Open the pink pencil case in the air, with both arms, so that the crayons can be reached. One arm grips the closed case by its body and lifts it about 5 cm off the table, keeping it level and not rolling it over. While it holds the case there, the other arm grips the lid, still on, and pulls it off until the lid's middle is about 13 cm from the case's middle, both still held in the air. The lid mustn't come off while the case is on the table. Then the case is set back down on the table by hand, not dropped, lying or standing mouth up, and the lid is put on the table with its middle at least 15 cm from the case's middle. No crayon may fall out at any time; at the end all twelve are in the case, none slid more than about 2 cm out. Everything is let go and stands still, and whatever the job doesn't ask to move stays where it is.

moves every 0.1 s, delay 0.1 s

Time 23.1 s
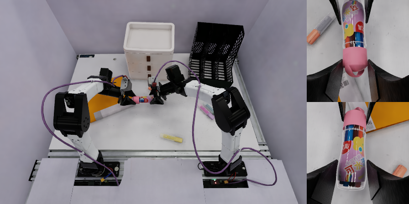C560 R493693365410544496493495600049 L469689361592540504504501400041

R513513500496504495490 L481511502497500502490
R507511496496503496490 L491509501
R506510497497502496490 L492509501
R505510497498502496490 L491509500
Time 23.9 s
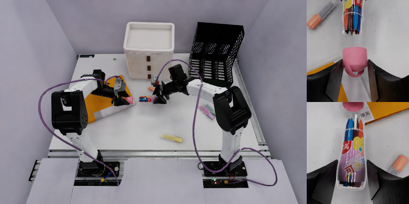C560 R496693366411545496495498600049 L464690361591542504503501400041

R504510497498502496490 L495508503
R504510497498502497490 L495508503
R505509498498502497490 L495508503
R505509498498502497490 L495508504
R504509498498502497490 L495508504
R504509497498502497490 L495508504
R504509497498502497490 L495508504
R504509497498502497490 L495508503
R504509498498502497490 L495508503
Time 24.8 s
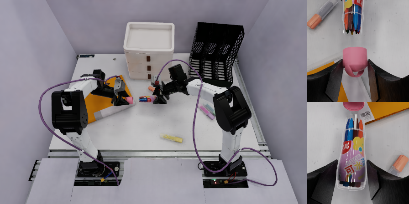C560 R496694365411546496495498600049 L463691362591542503504500400041

R504509498498502497490 L497505500
R504509498498502497490 L499502500
R504509497498502497490
R504509497498502497490
R507510494498502497490 L499502493500498500490
R511511491498502497490 L499503486500496500490
R516514486498502497490 L499505473500493500490
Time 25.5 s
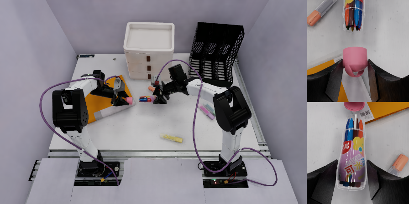C560 R496694365411546496495499600049 L463693360591542503504498400041

R518515483 L499503464501491500490
R519517485 L499502464503489500490
R518519488 L499504467504488500490
R515521493 L499511473504489500490
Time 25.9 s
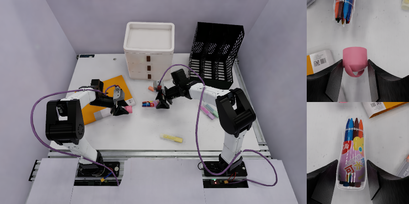C560 R501698359412548496496502600049 L463695346590542509512496401041

R511522495 L498515479503490500490
R508520497 L498514486503491500490
R506518499 L498514491503493500490
R505517500 L498512495503495500490
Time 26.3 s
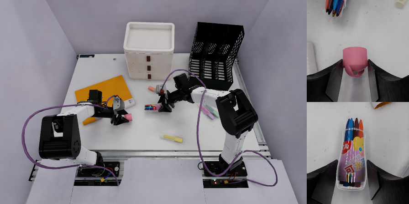C560 R503703357412548496496501600049 L463699338589542516520495402041

R505516500 L499511498503497500490
R505516500 L499510498503498500490
R505518499 L499510498
R505519498 L499511497
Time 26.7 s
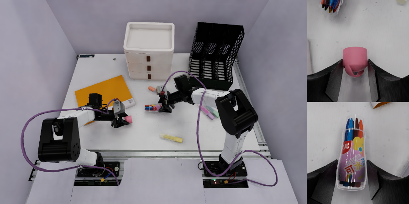C560 R503703357412547497496498600049 L463702337589542518521497402041

R506520498 L499511498
R506522498 L499512498
R506522498 L499512498
R506522497498501498490 L499510498
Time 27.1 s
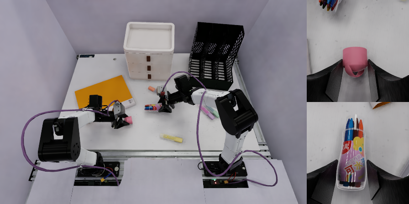C560 R503703358411546498496497600049 L463704337589542519521499402041

R506522497497501498490 L499508497
R506522496497501498490 L499507497
R506521497497501498490 L499507497
R506521497497501497490 L499507497
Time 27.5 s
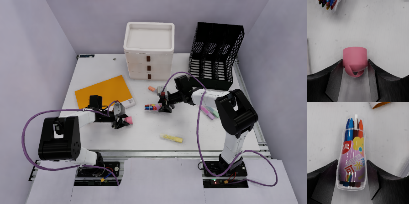C560 R503703358411546498496496600049 L463704337589542519521499402041

R506521496496501497490 L499506497
R506521496496501497490 L499506497
R506521496496501497490 L499506497
R506521496496501497490 L499506497
R506521496496501497490 L499506497
R506520497497501497490 L500505497
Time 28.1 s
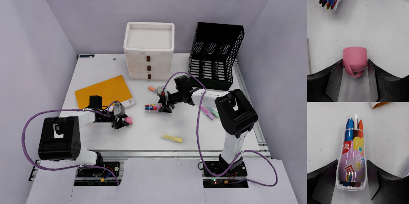C560 R503705357411547498496497600049 L463705337589542519522499402041

R504515498498500498490 L500503498
R502507500 L500502498
R501503501 L500502498
R501503501 L500502498
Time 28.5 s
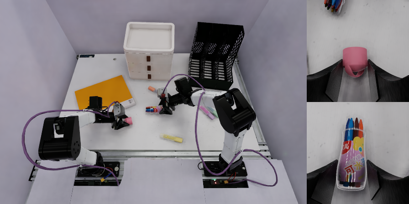C560 R504708357412548497496499600049 L463705336589541520522499403041

R501503501 L500502498
R501503501 L500502498
R501503501 L500502499
R501503501 L500502499
R501503500 L500502499
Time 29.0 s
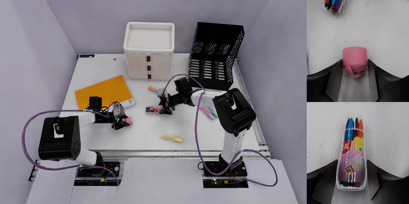C560 R504708357412547497496498600049 L463705336589541520523499403041

R501503500 L500502499
R501503500 L500502499
R501503500 L500502499
R501503500499501499534 L500502499499500501536
R501503500499501499534 L500502499499500501536
R501503500499501499532 L500502499499500501534
hold
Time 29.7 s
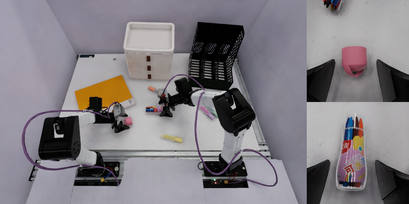C560 R505709357412548497496499600082 L462706336588543520523498403076

L502498501
L502497500
R500498500 L502497501
R501491500 L500490501
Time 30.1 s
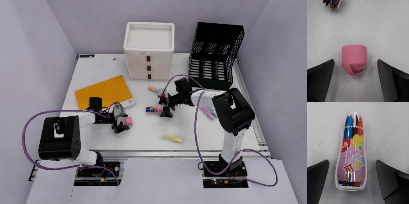C560 R505709357412548497496499600082 L462706336588543520523498403076

R502484500 L499484501
R507467500 L494468500
R512451500 L490452500
R518435503 L482441502504501499500
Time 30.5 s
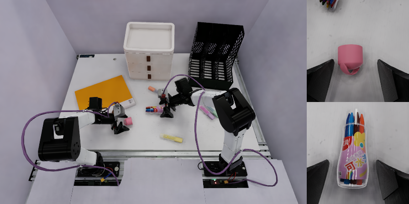C560 R507708356413550497497503600082 L461702335588544519524496403076

R521427503504499502500 L478440497503501499500
R520438499502498502500 L480452489500502498500
R519454491499497502500 L485461484498503497500
R510476487496496502500 L494475485499504496500
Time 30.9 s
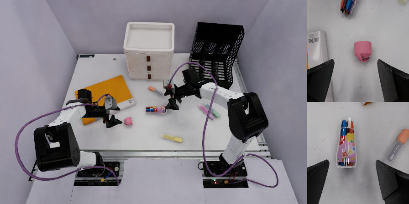C560 R513690361413549503500495600082 L453689337586545523525500403076

R504489486496496502500 L500484489500503496500
R499493488497496503500 L504492493500503496500
R497494491499496503500 L504494497501502496500
R497497491498496503500 L503496499501501496500
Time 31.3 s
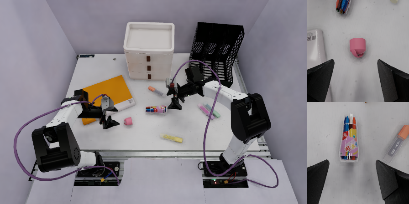C560 R515690360414550501500497600082 L452688335587545520523499403076

R497500491498496503500 L503498499501501496500
R497500491498497503500 L503497498500500496500
R497500491497497503500 L503497498500500496500
R497500491497497503500 L503495499501500496500
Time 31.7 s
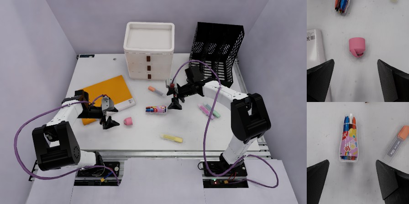C560 R515691359414551501499497600082 L452689334587545519522499403076

R496498492498497503500 L503495500501500496500
R496498492498497504500 L503495500501500496500
R496498492498497503500 L503494500501500496500
R496498492497497503500 L503494500501500496500
R496497492498497503500 L503494500501500496500
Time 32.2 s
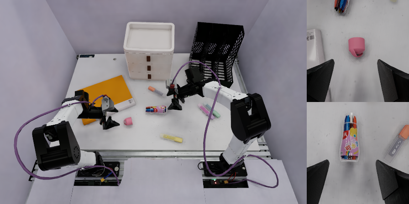C560 R516691359414551501499497600082 L452689334587545519522499403076

R496497492498497503500 L503494500501500496500
R496497493498497503500 L503494500501500496500
R496497493498497503500 L503495500501500496500
R496497492498497503500 L502495500501500497500
R496497492498497503500 L502496499
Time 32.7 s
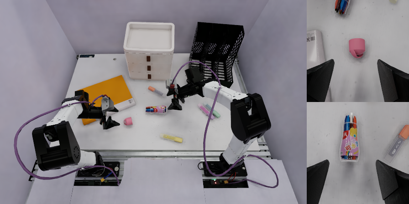C560 R516691359414551501499497600082 L453688335588544520522499402076

R496497492498497503500 L502497499
R496497493498497503500 L501497499
R496497492498497503500 L501497499
R497497493498497503500 L501497499
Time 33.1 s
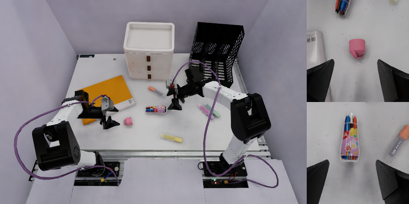C560 R515691359413550500499497600082 L453688335588543520522500402076

R497497493498498503500 L501497499
R497498493498498503500 L501497499
R497498494498498502500 L501498499
R497497494498498502500 L501498499
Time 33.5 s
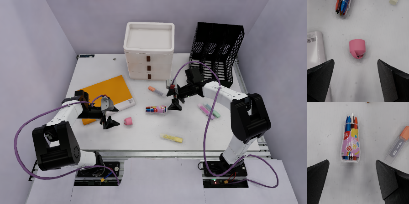C560 R515692359413550500498497600082 L453688335588543520522500403076

R497496495498498502500 L501499499
R497496495498498502500
R497496495498498502500
R497496495498498502500
R497496495498498502500
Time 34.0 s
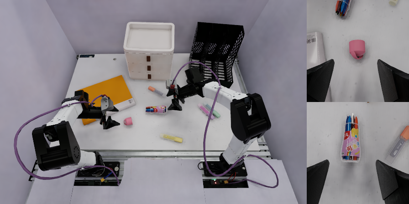C560 R515691359413550499498498600082 L453688335588542520522499403076

R497496496498498502500
R498497496
R499498498
R499498499
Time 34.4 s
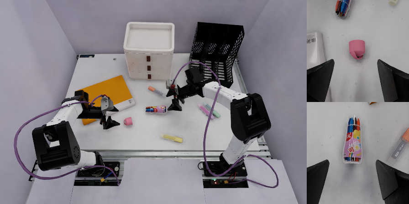C560 R515691358412548498497499600082 L453688335588542520522499403076

hold
hold
hold
hold
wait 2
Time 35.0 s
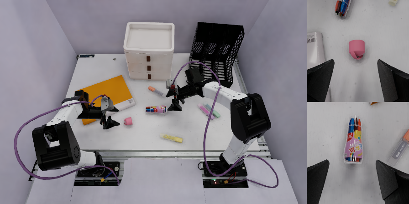C560 R515691357412548497497500600082 L453688335588542520522499403076

R499498501
R499498502
R499498502
R500498502
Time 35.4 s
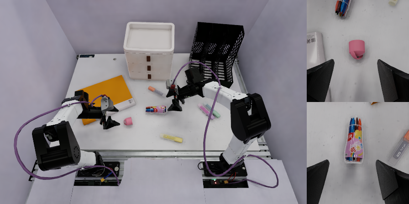C560 R515691357412548497497500600082 L453688335588542520522499403076

R500499502
hold
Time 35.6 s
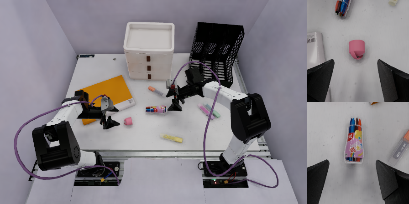C560 R515691357412548497496500600082 L453688335588542520522499403076

done
